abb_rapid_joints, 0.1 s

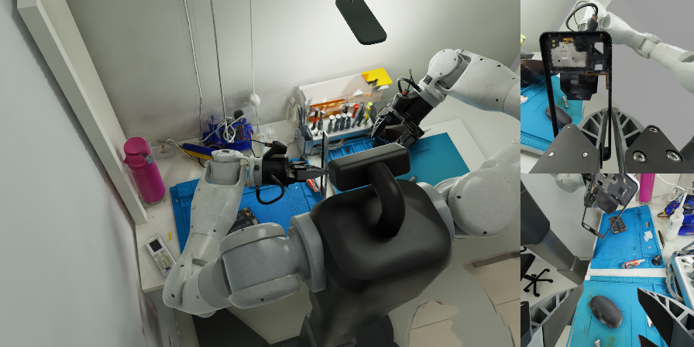R joints 24 -19 -45 -86 56 -2 78, 341 -262 215, -21 69 -70, 97 6 -23, 73. L joints 74 -61 -60 -96 -41 43 -74, 281 -55 242, -30 -95 0, -74 23 64, 4. Camera -252 271 1168, 52 -15 -84, -28 -96 0
T_ROB_R: MoveAbsJ [24.1,-19.0,-44.9,-85.9,55.8,-2.3,78.2], vmax, fine, tool0;
T_ROB_R: g_MoveTo 73.4;
T_ROB_L: MoveAbsJ [74.1,-60.8,-60.0,-96.0,-41.3,43.1,-73.6], vmax, fine, tool0;
T_ROB_L: g_MoveTo 3.8;

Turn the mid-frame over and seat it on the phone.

T_ROB_R: g_MoveTo 73.9;
T_ROB_L: MoveAbsJ [78.4,-61.3,-65.1,-95.0,-45.5,45.9,-73.6], vmax, fine, tool0;
T_ROB_L: g_MoveTo 0.0;
